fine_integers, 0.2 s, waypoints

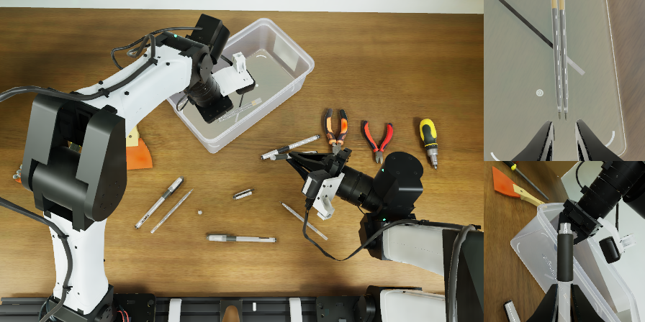R 277 -107 141, 50 85 -15, 62 -24 74, 10. L 421 43 65, 14 -22 -97, -85 -52 -1, 16. Camera 39 -1 747, 36 -1 -93, 1 -100 1
27662,-10740,14132,-13424,-18546,-19677,1015,42099,4347,6478,26155,-14720,3550,1632

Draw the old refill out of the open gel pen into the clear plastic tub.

28866,-14457,14200,-14962,-18147,-20345,0,41824,4197,13096,24663,-13958,6238,1600
